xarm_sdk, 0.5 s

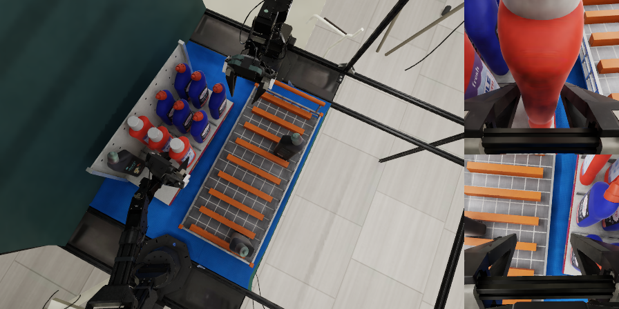R -23 -153 314, -4 61 -79, 100 8 1, 62. L 98 86 173, -7 -86 -50, -100 9 -1, 41. Camera -139 164 1029, 9 -19 -98, -90 -44 0
right.set_servo_cartesian([-22.7, -153.5, 314.4, 179.5, -37.6, 94.9])
right.set_gripper_position(843)
left.set_servo_cartesian([97.7, 85.6, 173.3, -178.9, -59.7, -96.2])
left.set_gripper_position(559)

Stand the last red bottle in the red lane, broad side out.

right.set_servo_cartesian([-22.7, -153.5, 314.4, 179.5, -37.6, 95.0])
right.set_gripper_position(846)
left.set_servo_cartesian([106.7, 83.8, 169.1, -180.5, -60.3, -93.3])
left.set_gripper_position(0)
